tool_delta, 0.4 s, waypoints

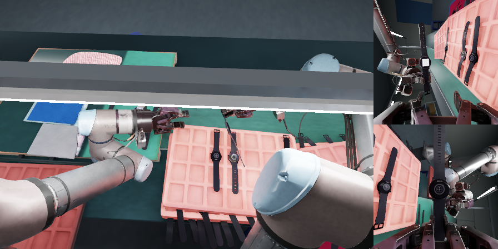R 132 611 445, -92 34 -19, -34 -94 -1, 19. L -9 620 421, 94 25 22, -26 97 -1, 60. Camera 899, 0 84 54, 100 0 0

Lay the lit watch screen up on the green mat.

R479539542461506494481 L548461521530496494501
